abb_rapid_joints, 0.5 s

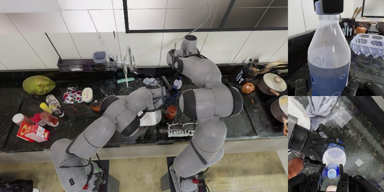R joints 22 11 -26 -113 4 122 -51, 588 -337 226, 0 -2 -100, 71 -70 1, 29. L joints -58 57 19 -80 -141 137 138, 592 -348 103, 33 -91 -27, -94 -35 1, 64. Camera -146 -29 1158, 53 -4 -85, -5 -100 1
T_ROB_R: MoveAbsJ [22.4,11.0,-25.9,-112.9,4.2,122.4,-51.4], vmax, fine, tool0;
T_ROB_R: g_MoveTo 29.4;
T_ROB_L: MoveAbsJ [-58.2,57.1,19.2,-80.4,-141.2,137.1,137.8], vmax, fine, tool0;
T_ROB_L: g_MoveTo 63.6;

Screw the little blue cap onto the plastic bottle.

T_ROB_R: MoveAbsJ [21.3,11.9,-25.0,-113.0,5.5,123.2,-60.1], vmax, fine, tool0;
T_ROB_R: g_MoveTo 0.0;
T_ROB_L: g_MoveTo 23.9;
